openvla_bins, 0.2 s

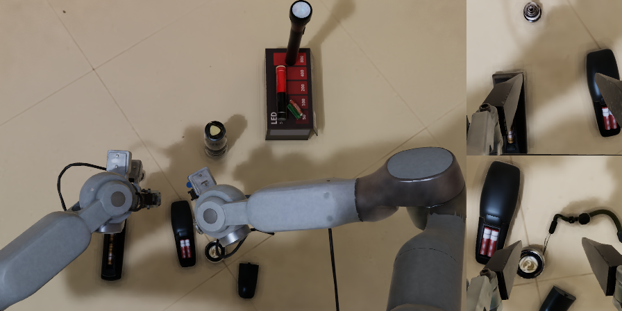R -37 140 1373, -5 15 99, 88 -46 12, 59. L -208 95 1366, 4 7 100, 100 4 -4, 67. Camera 1460, 0 -27 -96

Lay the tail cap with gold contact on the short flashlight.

127 147 133 126 125 118 150 124 131 126 122 124 125 166
